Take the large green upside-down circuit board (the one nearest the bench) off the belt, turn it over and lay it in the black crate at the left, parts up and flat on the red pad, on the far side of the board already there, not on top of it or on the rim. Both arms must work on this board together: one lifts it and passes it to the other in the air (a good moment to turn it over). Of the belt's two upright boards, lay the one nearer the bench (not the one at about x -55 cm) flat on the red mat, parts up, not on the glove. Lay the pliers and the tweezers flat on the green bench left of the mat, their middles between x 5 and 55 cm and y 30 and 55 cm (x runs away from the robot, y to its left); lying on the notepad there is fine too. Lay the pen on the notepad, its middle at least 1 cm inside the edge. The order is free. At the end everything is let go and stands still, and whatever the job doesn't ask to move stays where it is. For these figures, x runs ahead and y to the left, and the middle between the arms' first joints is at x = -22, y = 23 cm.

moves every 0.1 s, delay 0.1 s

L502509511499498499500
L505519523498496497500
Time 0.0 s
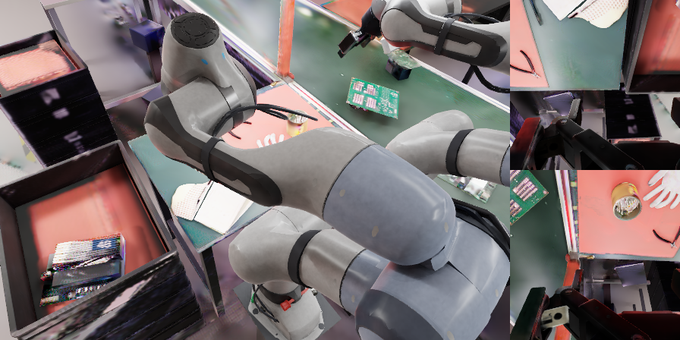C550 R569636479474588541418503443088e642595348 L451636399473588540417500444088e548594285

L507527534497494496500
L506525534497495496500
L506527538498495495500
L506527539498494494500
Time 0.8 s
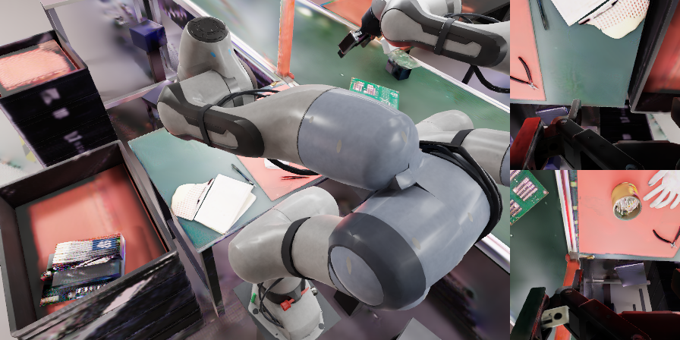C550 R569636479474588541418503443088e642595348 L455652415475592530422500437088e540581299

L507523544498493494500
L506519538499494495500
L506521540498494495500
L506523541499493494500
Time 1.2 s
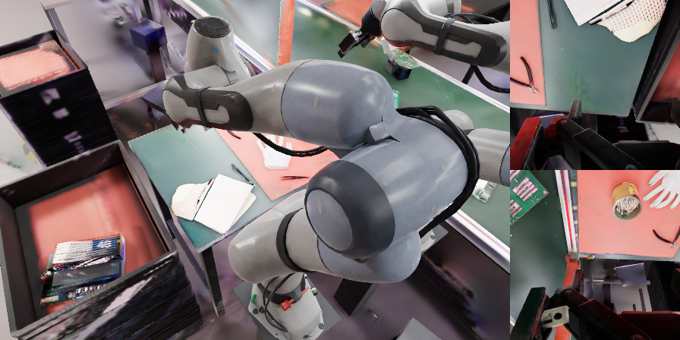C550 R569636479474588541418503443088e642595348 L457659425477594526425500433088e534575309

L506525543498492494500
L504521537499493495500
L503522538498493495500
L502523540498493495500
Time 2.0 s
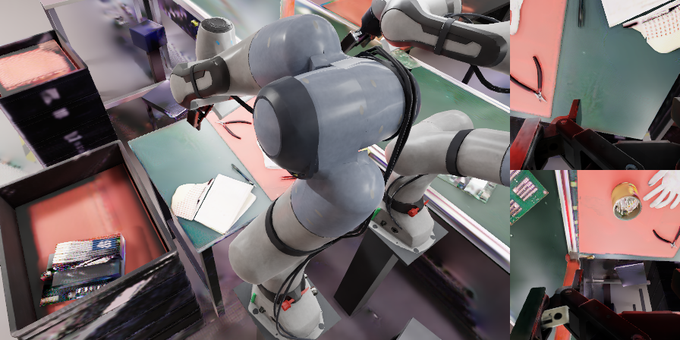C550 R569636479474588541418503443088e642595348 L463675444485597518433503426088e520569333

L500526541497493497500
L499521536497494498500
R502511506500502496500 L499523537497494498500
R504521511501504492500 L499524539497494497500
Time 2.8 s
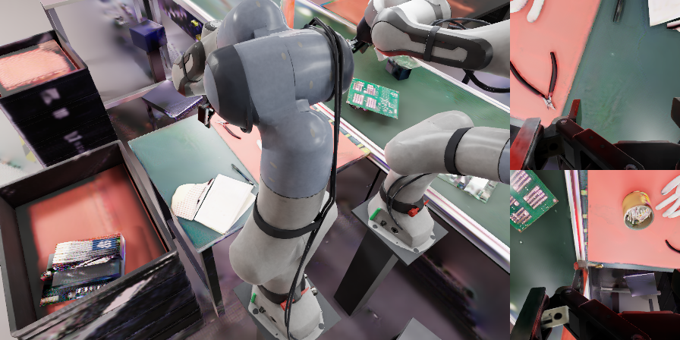C550 R571644482485590542416511446088e637591349 L466690463491599511441504419088e504572355

R506533524502509486500 L502526540495493497500
R504527520501507488500 L503521535496494497500
R504528521501507488500 L504523537496494497500
R505529522502507488500 L503524537496494497500
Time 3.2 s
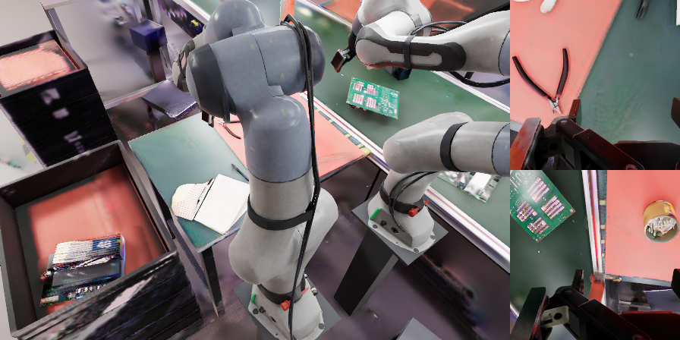C550 R573653487498590543415521451088e628584353 L468697472495600507446503416088e496577366

R505531523502508487500 L503526539495493497500
R504527520502507489500 L502522534496494498500
R503529520502507489500 L501524536496494499500
R504529522502507488500 L500526537496494499500
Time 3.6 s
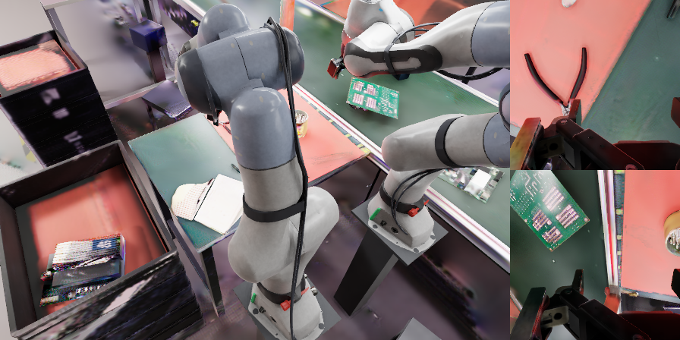C550 R574662491512589543416532457088e618579359 L471705482499600504450503413088e490584376

R504531523502508487500 L501527539496494499500
R502526521501507489500 L500522534496495500500
R500527523501506490500 L500524535497497501500
R500528525501506489500 L499525537498498502500
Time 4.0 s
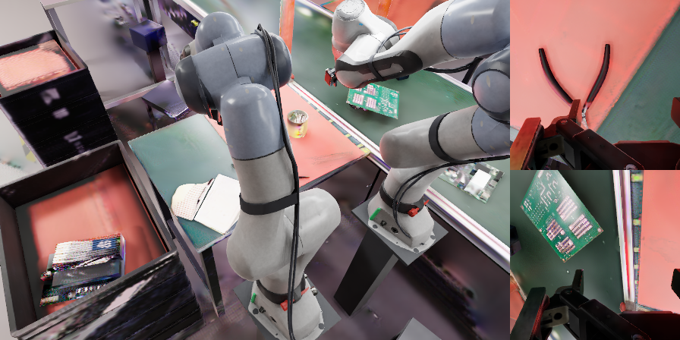C550 R577671495526586543418543463088e609574367 L473713491502600501454502411088e487593385

R501531526502507488500 L500527540499498502500
R499527522501506491500 L499523534499498502500
R498529523501506491500 L499529529499498503500
R499530524501507490500 L497535524499498503500
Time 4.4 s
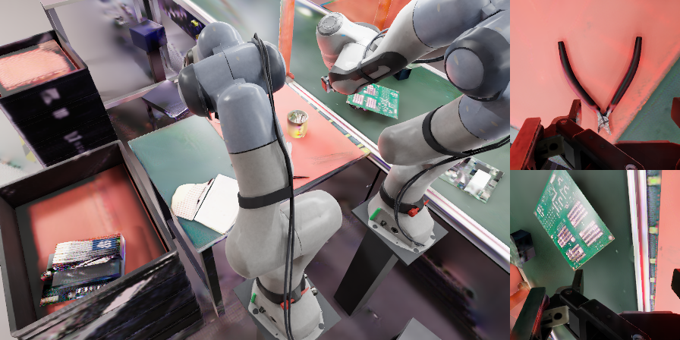C550 R579679500538582543421553468088e601571379 L474721500503600501454502411088e486602394

R501533525501508488500 L497540522499498503500
R499527521500507490500 L496532518499499503500
R499531523500507490500 L496526515500499503500
R500532525501508488500 L495519511501499503500
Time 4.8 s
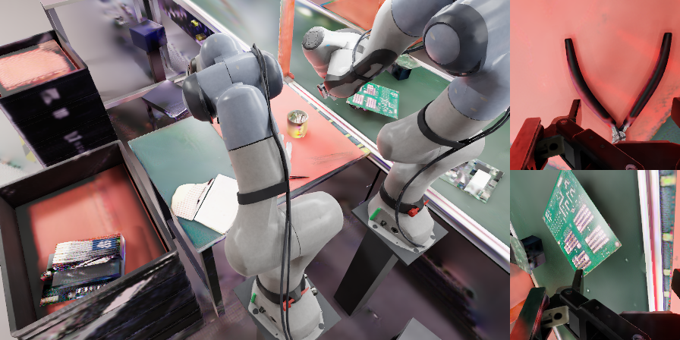C550 R580688505550577541426562473088e597569395 L475732504503600499454500411088e485610399

R501534525502508488500 L494514508501498503500
R497529520501506492500 L494508507501498503500
R496527519500506493500 L494504506501498503500
R498521518501505493500 L495502506501499503500
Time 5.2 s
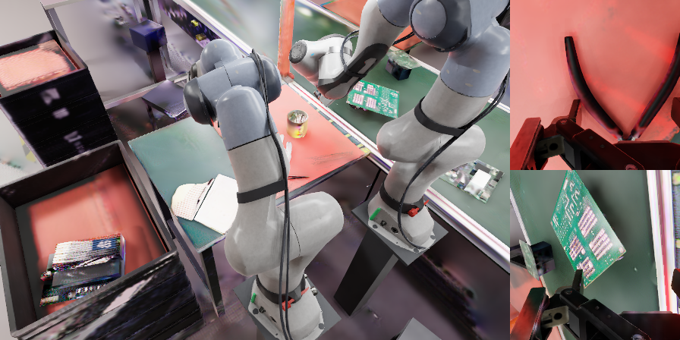C550 R581697509560571538432570478088e596571413 L475736504503600498454500411088e485613401

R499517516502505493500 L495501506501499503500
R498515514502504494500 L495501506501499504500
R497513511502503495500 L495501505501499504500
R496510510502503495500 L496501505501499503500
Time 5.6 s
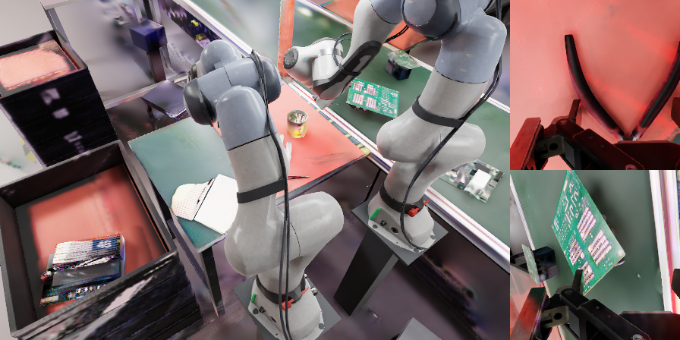C550 R583702513565567535435574480088e597574425 L475736505503600498454500411088e485614401

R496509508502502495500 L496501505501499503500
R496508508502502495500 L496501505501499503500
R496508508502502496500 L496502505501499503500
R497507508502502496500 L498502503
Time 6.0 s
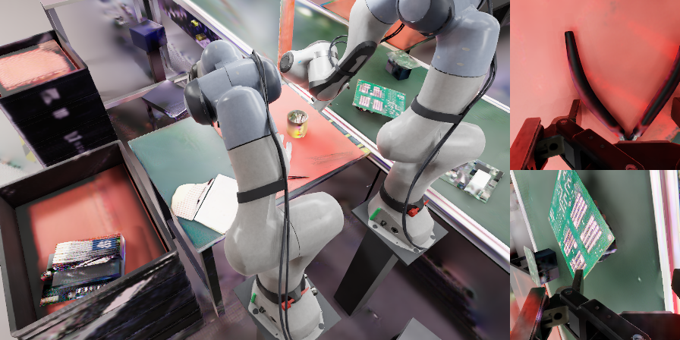C550 R583704514568565534438576481088e596576431 L474736505501600499454500411088e485614402

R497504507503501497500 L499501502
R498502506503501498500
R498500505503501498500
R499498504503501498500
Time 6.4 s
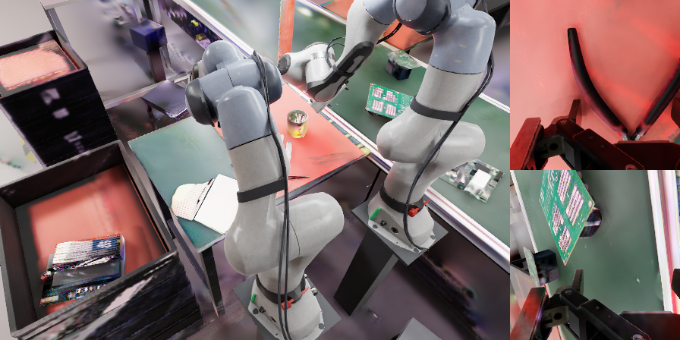C550 R582706514569564533438576482088e596578434 L474737506500600499455499411088e486614402

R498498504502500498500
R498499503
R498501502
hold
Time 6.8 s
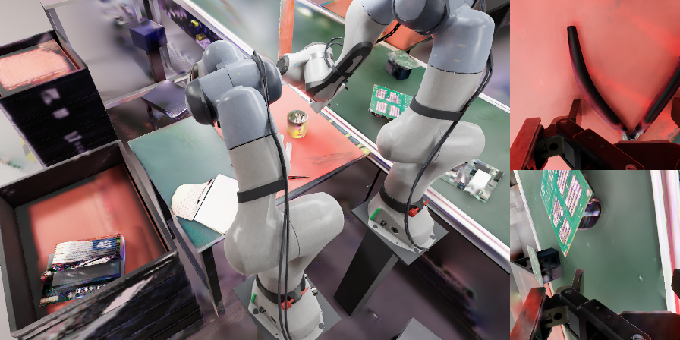C550 R582705515570562534439578483088e596578434 L474737506500600499455499411088e486614402

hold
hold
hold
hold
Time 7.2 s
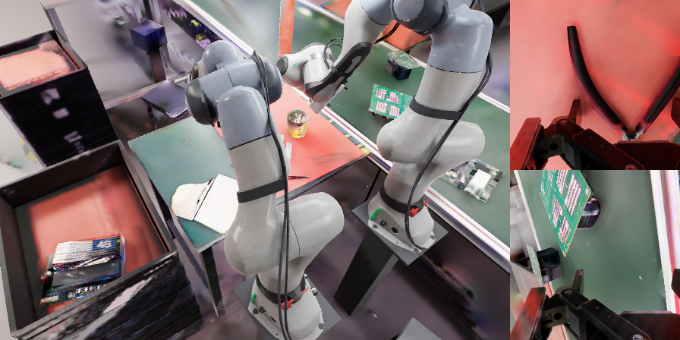C550 R582706515570562534439578483088e596578435 L474737506500600499455499411088e486614402

hold
L500498498500498500500
L500496496500497500500
L500497496500497500460
L500497496500498500460
L500497495500499500460
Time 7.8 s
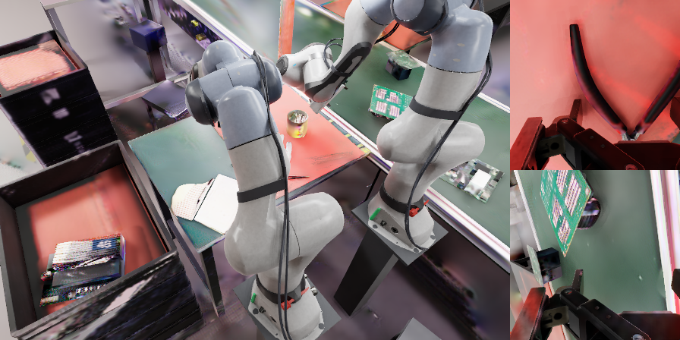C550 R582706515570562534439578483088e596578435 L473735507500600500457500410070e486614402

L501499492499500499460
R500500500 L500500500500500500460
L500500500500500500460
L500500500500500500460
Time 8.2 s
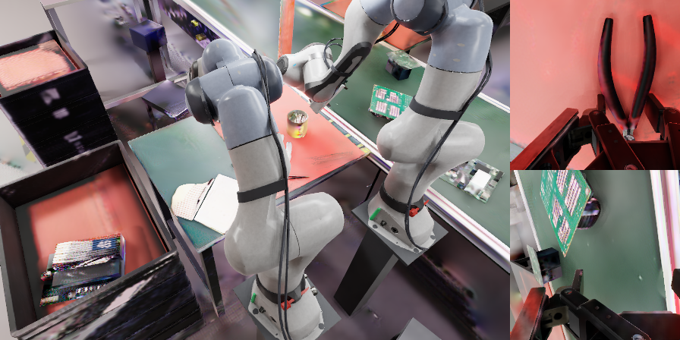C550 R582706515570562534439578483088e596578435 L473734507499600501457500410044e486614401

L500500500500500500460
R508503497501500498489 L497486497500500500460
R517505494502501495489 L494472494
R524508491503502493490 L491459491
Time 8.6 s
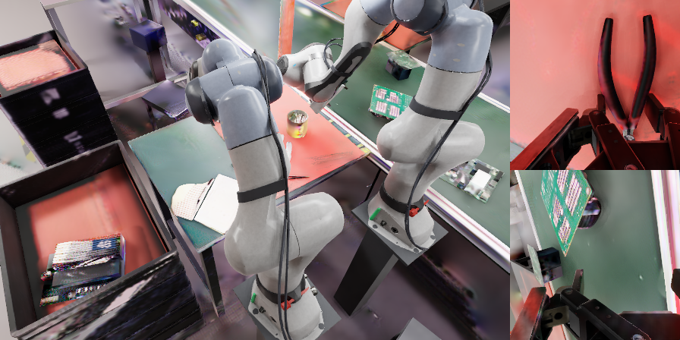C550 R583705516571561535441579484077e596579435 L473733508499600501457501410044e486612401

R528511488503502493489 L481461479
R527513487503502493489 L473469466
R527512487503501492489 L469480455497501498490
R519509489503501494500 L477489458497502497490
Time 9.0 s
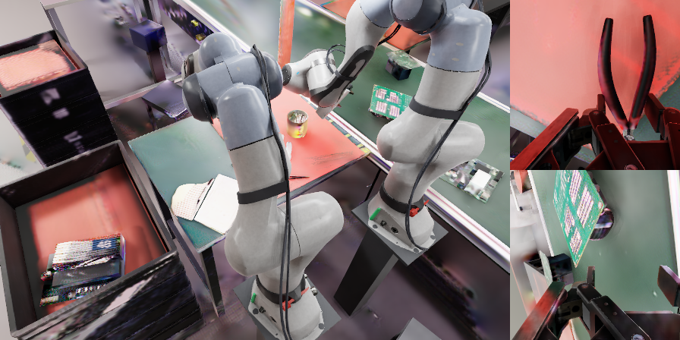C550 R591708513576554535447584487066e596579437 L465725505497600502459501409044e485608398

R519509489503501494488 L478493457498502497490
R520509489503501494489 L479493459499502496490
R524510489503501493490 L477493457499502496490
R520509490502501494500 L483491463499502496490
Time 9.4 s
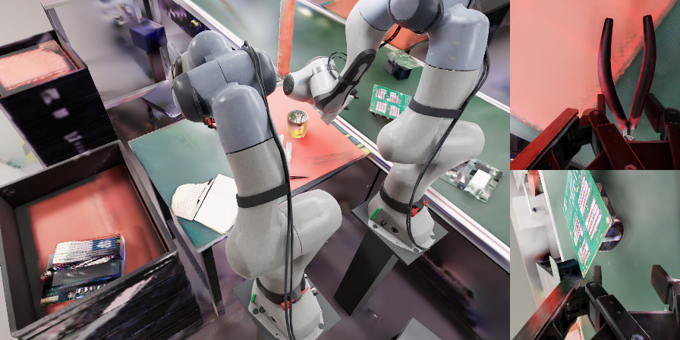C550 R597709511580548536452587490054e595580439 L455725496497600500459499409044e481604393

R521510490502501494489 L482490463500502496490
R522510490503501494489 L481490462500501496490
R524510489503501493489 L478491459500501496490
R520509490502501494500 L484491464500501496490
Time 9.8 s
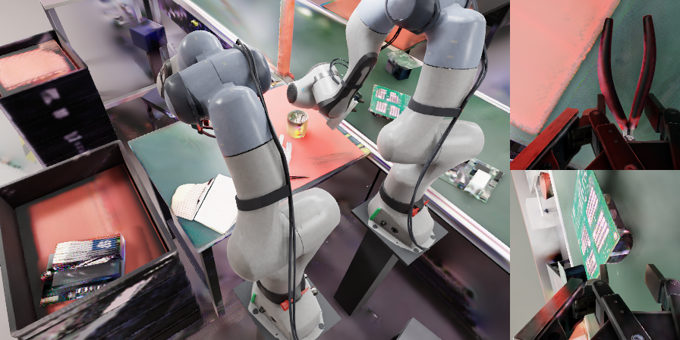C550 R603711509583542536457590493043e595582441 L446725488497600499459498409044e478601390

R521510494501501496500 L485501466501502496490
R522510497501501497500 L489508469501502496490
R524509499 L491514470501502496490
R521508498 L494512475501501496490
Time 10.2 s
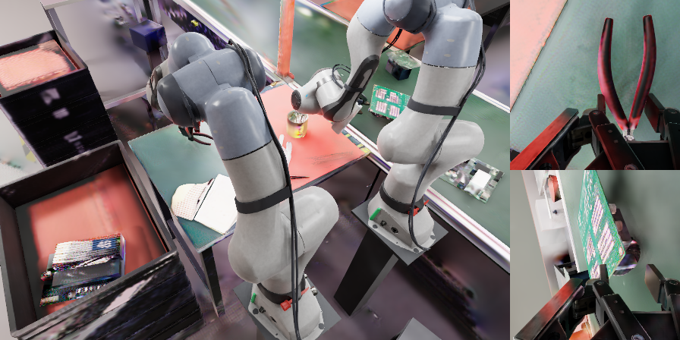C550 R609713509585539536461592494043e596583443 L439728481497600499459498409044e476600387

R520508499 L499509482501501496490
R518509500 L504507489501501496490
R518510501 L507506494501502496490
R517511500 L508507496501502496490
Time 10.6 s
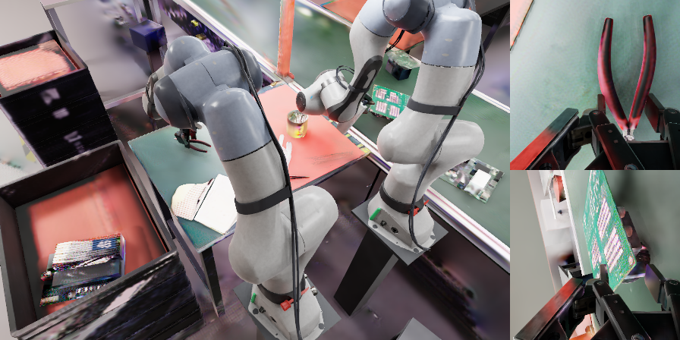C550 R614713511586536536463593495043e597584445 L437731477497600499459497409044e475600386

R515511499 L507506497501502496490
R514511498 L506506497501501496490
R510510497 L506504497501501497490
R510511497 L505503497501501497490
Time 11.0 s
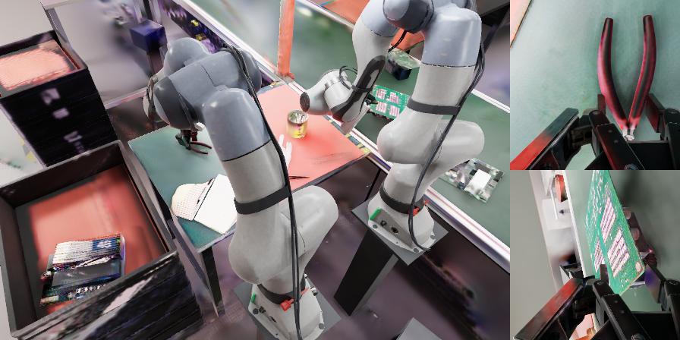C550 R618714512586536536463593495043e598585445 L437733477498600499459498409044e474601387

R510511497 L505503497501501497490
R511511497 L505503497501501497490
R509511496 L505502497501501497490
R507510495 L505501498501501497490
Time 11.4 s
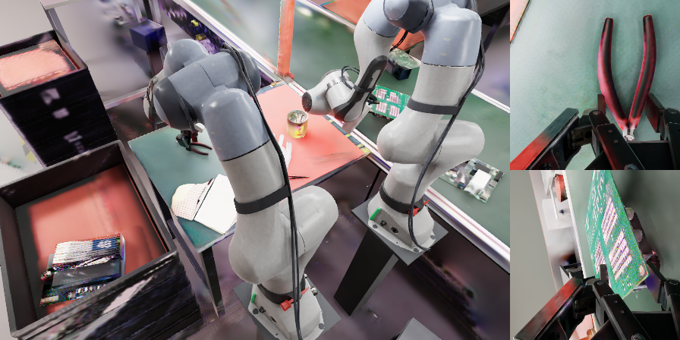C550 R620715513586536536463593495043e598585446 L437734477498600499459498409043e474602387

R505509495 L504500498501501497490
R503509495 L504500498501501497490
R503508495 L504500497
R503508495 L503500497
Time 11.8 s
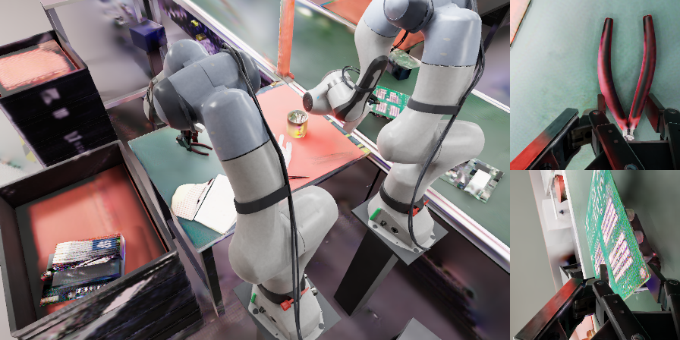C550 R620715512586536536463593495043e599585446 L438735477500600499458499409043e474602387

R504507495 L503499497
R503505496 L503499497
R502502498 L503499497
L503499497
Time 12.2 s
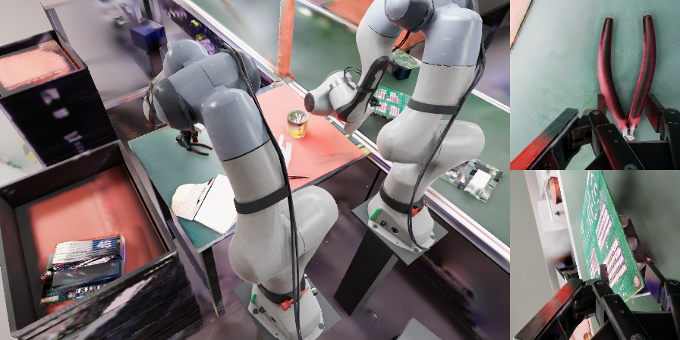C550 R621717511585538535461592495043e599585446 L438735477500600500458500409043e474602387

L503499497
L503499497
L502499498
hold
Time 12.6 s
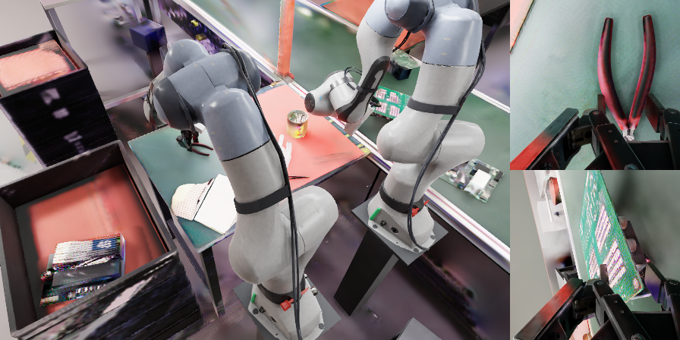C550 R621717511585538535461592495043e599585446 L439735476501600500458500409043e474601387

hold
hold
hold
hold
R499499501500500499460 L499499500500500500537
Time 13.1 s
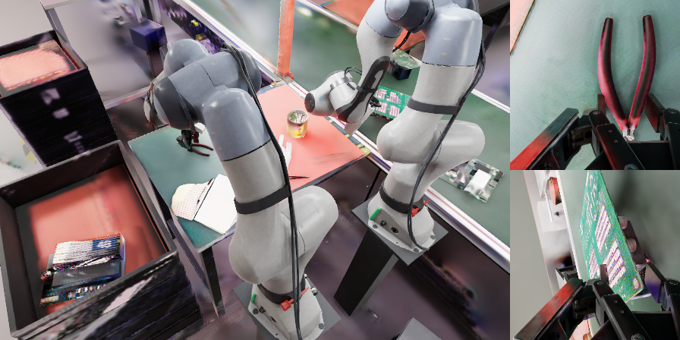C550 R621717511585538535461592495043e599585446 L439735476501600500458500409043e474601387

R499499501500500499460 L499499500500500500537
R499499501500500499460 L499499500500500500537
R499499501500500499474 L499499500500500500528
R499499501501500499487 L499499500500500500515
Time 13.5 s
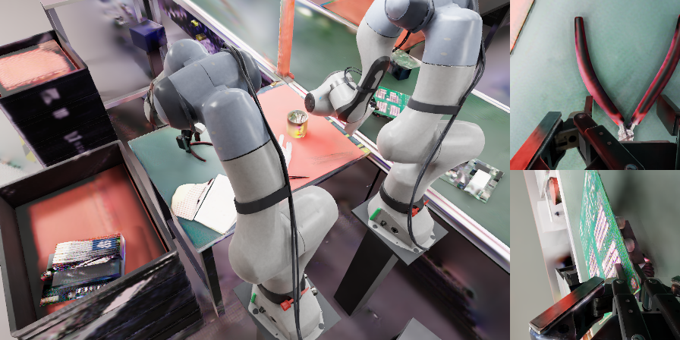C550 R621717511585538536461592495013e599585446 L439735476501600500458500409078e474601387

R499499501500500500487
R499500501500500500487
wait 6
R499485501
R499470501
R499465500
